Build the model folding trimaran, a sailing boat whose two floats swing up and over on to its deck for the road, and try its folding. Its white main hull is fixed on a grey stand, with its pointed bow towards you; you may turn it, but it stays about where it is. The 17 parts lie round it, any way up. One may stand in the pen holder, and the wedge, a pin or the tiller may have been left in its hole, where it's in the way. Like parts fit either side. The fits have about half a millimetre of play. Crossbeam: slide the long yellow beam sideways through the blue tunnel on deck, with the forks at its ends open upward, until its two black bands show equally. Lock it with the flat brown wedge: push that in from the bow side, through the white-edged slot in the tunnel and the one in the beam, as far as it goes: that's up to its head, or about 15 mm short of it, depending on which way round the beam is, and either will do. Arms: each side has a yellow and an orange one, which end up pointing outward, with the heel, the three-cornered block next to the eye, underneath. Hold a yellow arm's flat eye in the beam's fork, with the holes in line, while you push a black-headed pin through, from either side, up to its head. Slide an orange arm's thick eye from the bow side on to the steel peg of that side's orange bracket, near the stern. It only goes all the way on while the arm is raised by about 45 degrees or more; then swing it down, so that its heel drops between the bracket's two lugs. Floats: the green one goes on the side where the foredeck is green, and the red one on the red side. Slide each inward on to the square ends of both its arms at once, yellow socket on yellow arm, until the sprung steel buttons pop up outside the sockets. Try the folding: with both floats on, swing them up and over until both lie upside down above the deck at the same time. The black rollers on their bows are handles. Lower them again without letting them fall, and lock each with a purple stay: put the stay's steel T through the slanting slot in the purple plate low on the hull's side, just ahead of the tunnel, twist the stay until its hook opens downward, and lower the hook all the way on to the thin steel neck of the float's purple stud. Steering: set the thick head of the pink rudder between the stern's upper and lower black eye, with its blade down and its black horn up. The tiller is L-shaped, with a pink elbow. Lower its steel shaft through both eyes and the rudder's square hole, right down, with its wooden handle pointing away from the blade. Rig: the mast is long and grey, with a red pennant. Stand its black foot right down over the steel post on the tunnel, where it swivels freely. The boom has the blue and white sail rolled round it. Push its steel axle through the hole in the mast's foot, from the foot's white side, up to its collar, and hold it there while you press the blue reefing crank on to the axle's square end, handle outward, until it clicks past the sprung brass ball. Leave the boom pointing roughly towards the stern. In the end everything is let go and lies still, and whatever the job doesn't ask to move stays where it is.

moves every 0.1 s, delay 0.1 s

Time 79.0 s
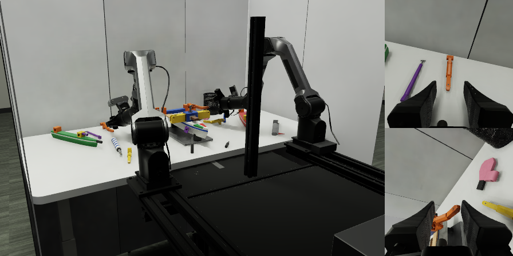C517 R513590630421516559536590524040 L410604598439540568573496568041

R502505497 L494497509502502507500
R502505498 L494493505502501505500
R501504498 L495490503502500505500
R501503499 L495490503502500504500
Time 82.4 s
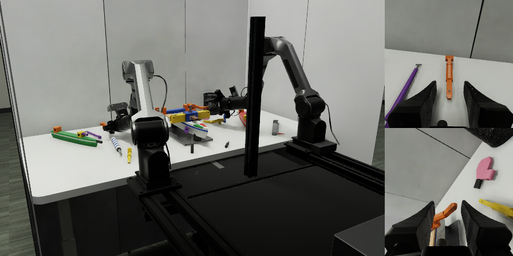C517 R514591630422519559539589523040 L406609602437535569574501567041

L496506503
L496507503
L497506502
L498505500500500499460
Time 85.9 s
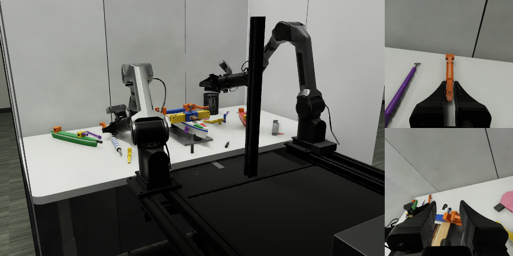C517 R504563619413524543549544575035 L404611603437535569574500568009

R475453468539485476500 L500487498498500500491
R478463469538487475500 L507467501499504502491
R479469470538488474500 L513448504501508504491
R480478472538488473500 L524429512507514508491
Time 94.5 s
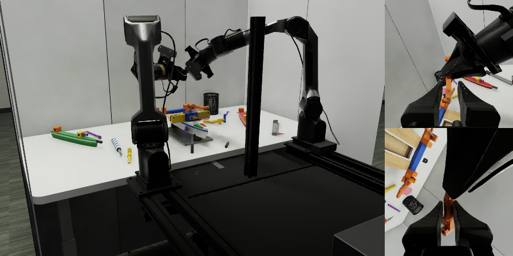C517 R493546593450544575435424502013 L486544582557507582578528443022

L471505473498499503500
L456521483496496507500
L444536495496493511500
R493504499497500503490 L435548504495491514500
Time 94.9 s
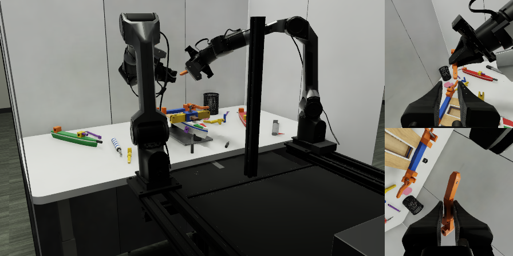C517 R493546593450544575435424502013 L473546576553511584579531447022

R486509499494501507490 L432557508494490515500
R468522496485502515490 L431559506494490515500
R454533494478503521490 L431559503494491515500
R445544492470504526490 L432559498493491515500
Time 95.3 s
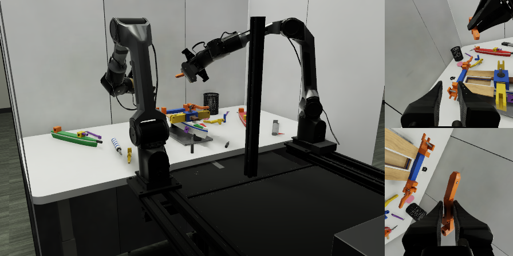C517 R484552591446547570445418514013 L451563577540522589579541454022

R442551490466506527490 L433559493493492514500
R445554489463507526490 L441553490493493512500
R449555489461508525490 L450548489493494511500
R459548491465508521490 L464536490494496508500
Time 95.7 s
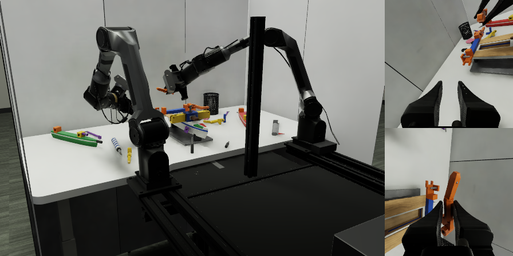C517 R466572587437555554471418550014 L432578574529531591577549459022

R466542493469508517490 L476528492495498506500
R473528502477506513490 L486519495496499503500
R477517509483505510490 L492514497496499502500
R484506514490503506490 L495511498497499501500
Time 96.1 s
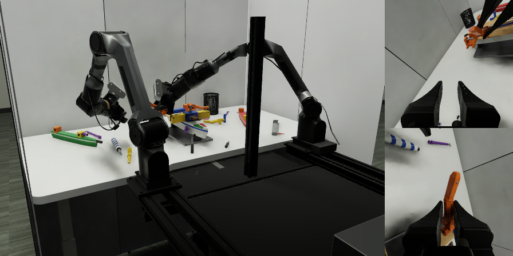C517 R456585586432559543487432572014 L427583573526534590575551459022

R489498515495502504490 L495510498497499501500
R495496510 L495510498497500501500
R497496505 L496510498497500501500
R499497502 L496510498497499501500
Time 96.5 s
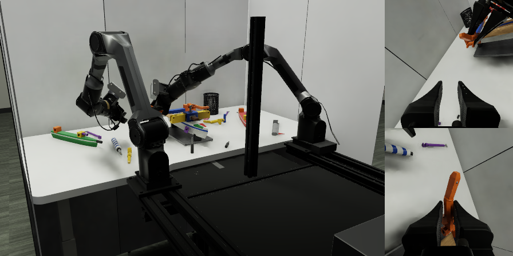C517 R454585589431559542491435576014 L427583573526534590575552459022

R499497502 L496510498497499501500
R499497501 L496510498497499500500
R499497502 L495510498497499500500
R500498502 L496510498497499500500
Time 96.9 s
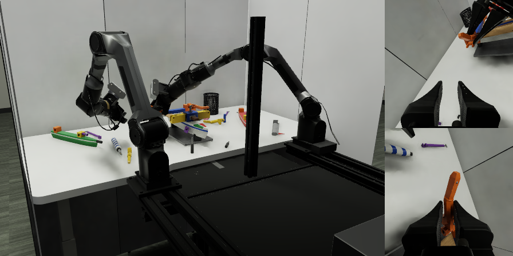C517 R454585589431559542491436576014 L427583573526534590575552459022

R500497502 L496510498497499500500
R500497501 L496510498497499500500
R500497502 L496510498497499500500
R500498502 L496510498497499500500
R500497502 L496508498497499500500
R500497502 L497505499
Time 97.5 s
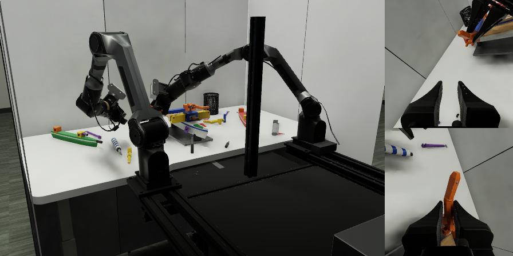C517 R454585589431559542491436576014 L427585573526536590575551458022

R500498502 L498503500
R500498502 L499501500
R500498502
R500498502
R500497502
R500497502
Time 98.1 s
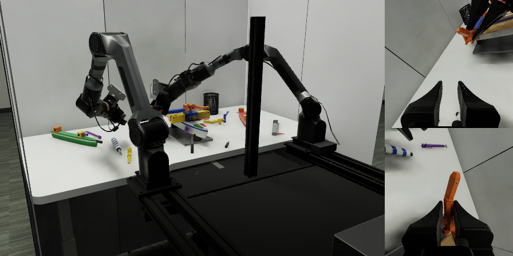C517 R454585589431559542491436576014 L426585573526536590575551458022

R500498501
R500498500
R499498500
R500498500
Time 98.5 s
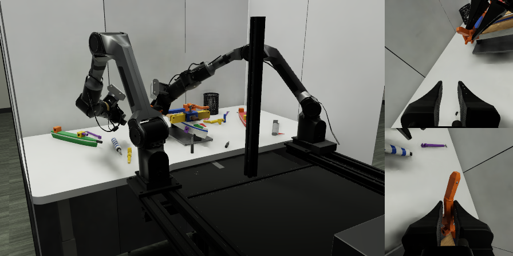C517 R454585590431559542491436576014 L426585573526536589575551458022

R500498500
R500498500
R499498500
R499499500
R499499501501499500490
R499500501
R498500503
R498499504
R497498506
R497498506
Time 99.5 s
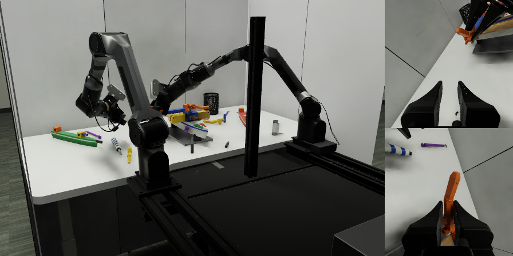C517 R453585591431559542490435575014 L426585573526537589575551458022

R496498507
R496498507
R496498507
R495498507
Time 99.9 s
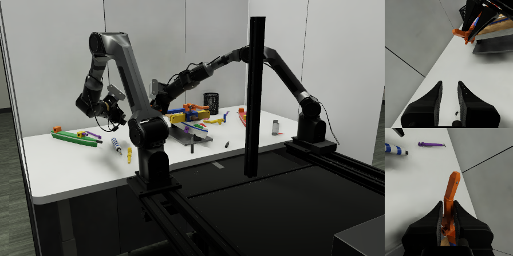C517 R452585593431559542491435576014 L426585573526537589575551458022

R495498508
R495498507
R496498507
R495498507
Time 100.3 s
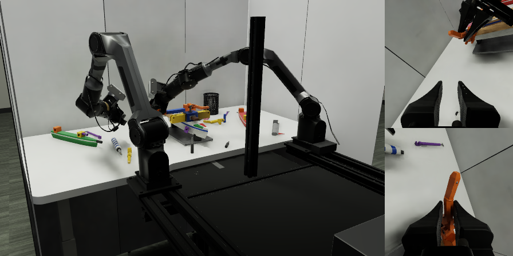C517 R451585595431559542491435576014 L426585573526537589575551458022

R497498505
R498498502
R499499502
R499498502
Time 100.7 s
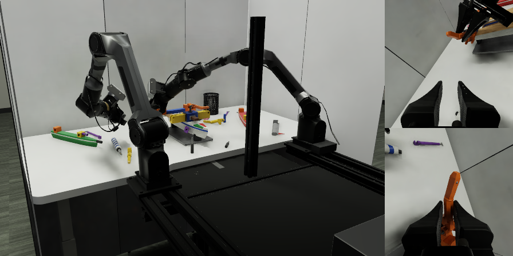C517 R450585596431559542490436576014 L426585573526537589575551458022

R499498501
R498498502
R499499502
R499498502
R499498502
R499498501
R499498502
R499498502
R499498501
R498498501
R499498502
R499498502
R498498501
R499499502
R499498502
R499498501
R499498502
R499499502
R499499501
R499498501
R499498501
R499499501
R498499502502499499490
R498499501502500498490
R498501501505500493490
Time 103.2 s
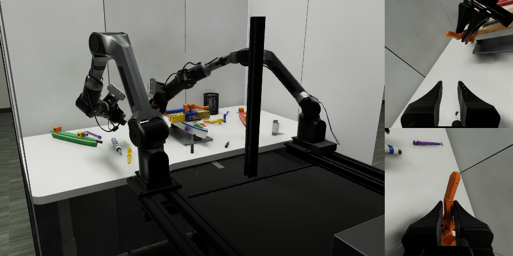C517 R450585596432560542490435576014 L426585573526537589575551458022

R498503500508500489490
R498504499509500486490
R498505499509500485490
R499504500509500485490
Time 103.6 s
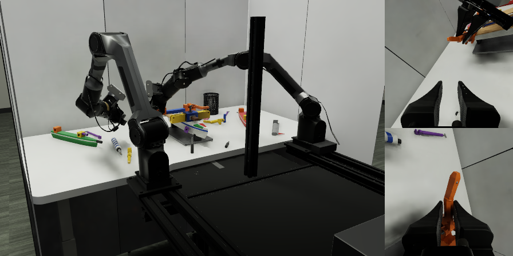C517 R450587596441565548481431570014 L426585573526537589575551458022

R499504500509499485490
R499503500507499489490
R500502500505499492490
R500500500503499496490
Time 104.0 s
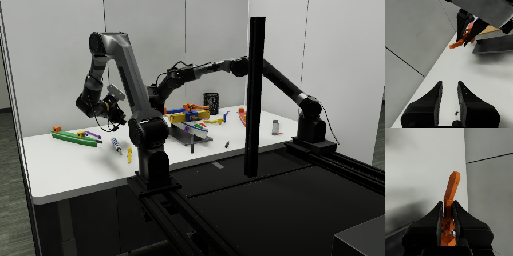C517 R450589596450569553471429565014 L426585573526537589575551458022

hold
hold
hold
hold
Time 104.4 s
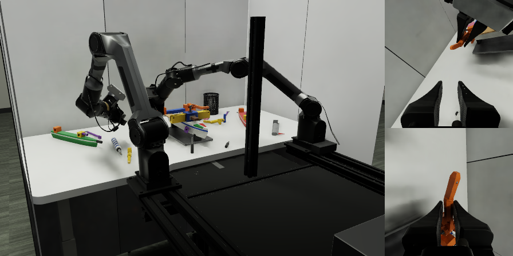C517 R450589596450569553470429564014 L426585573526537589575551458022

hold
hold
hold
R499499500500500500514 L501501496498497498506
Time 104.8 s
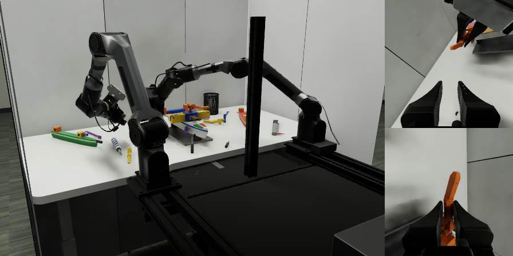C517 R450589596451569553469429564014 L426585573526537589575551458022

R499499500500500500505 L503501492495494496506
R499500500500500500515 L508503478489486490500
R500503500499501500509 L511502467484478486500
R500508500499501500507 L515505454481471482500
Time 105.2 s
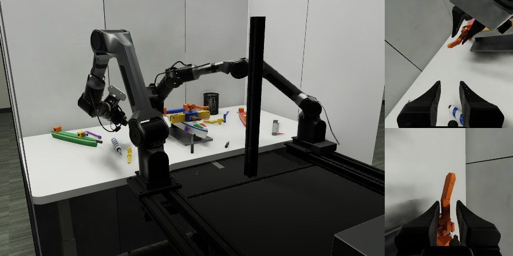C517 R449588596450568553469428562029 L428587566518545588583540462027

R501513500 L519510445479468480500
R501515500 L521517436479466479500
R501516500 L522521431480465480500
R501513500499501500514 L521525436483468482500
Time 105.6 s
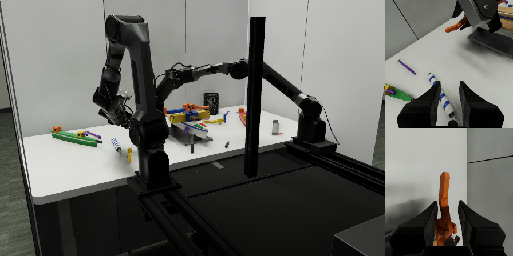C517 R449590596450568553469429563031 L434592546500563577598514489027

R501511499499500500514 L520527443486472485500
R500505495499500500508 L513525466491481490500
R500501490 L506521486496489495500
R501498489 L500514498499495500500
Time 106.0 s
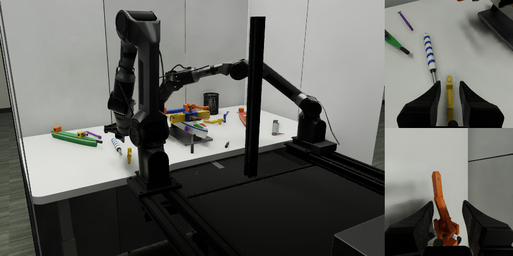C517 R449591596451568554469428563044 L438602532490574567599501514027

R501496487 L500511501
R501497489 L501506502
R502498492 L503502501
R503500495 L504500501
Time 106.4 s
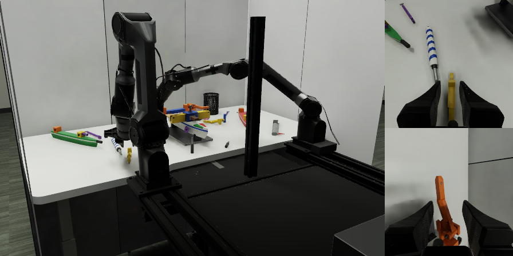C517 R449590594450568553468428562044 L437604532488574566599502516027

R503500497 L504500501
R503500497 L504500501
R503500497 L504500501
R503500497 L504499500
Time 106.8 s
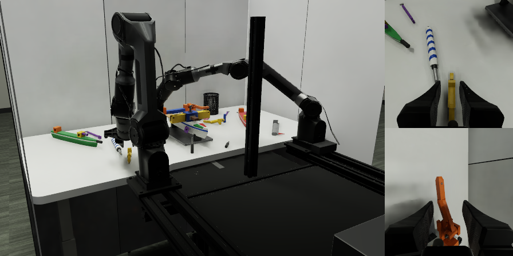C517 R449590594450568553469428562044 L438604532488574566599502515027

R503500497 L504499500
R503500496 L504499501
R503500496 L504499500
R503500497 L504499500
R503500497 L504499500
R503500496 L504499500
R503500496 L504499500
R503500497 L503499501
R503500497 L502499501
R503501496
R503501497
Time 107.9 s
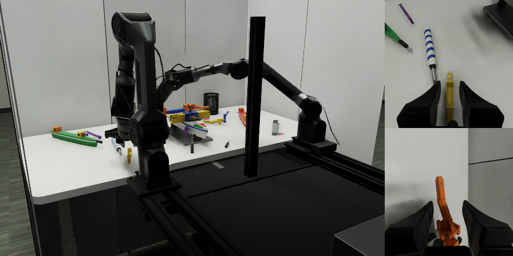C517 R449590594450568553469428562044 L439604532489574567599501515027

R503500497
R503500497
R503501497
R503500496
R503500496
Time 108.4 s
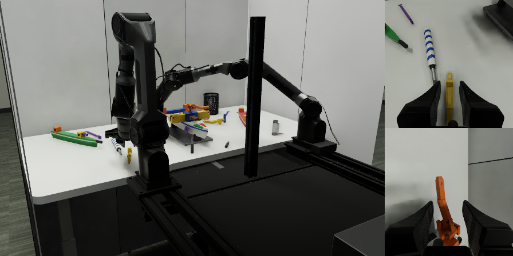C517 R449590594450568553469428562044 L439604532489573567599501515027

R503501496
R503500497
R503500497 L499502501
R503500497 L499504502
R503500497 L499511505
R503500497 L498517508
R502500497 L497518509
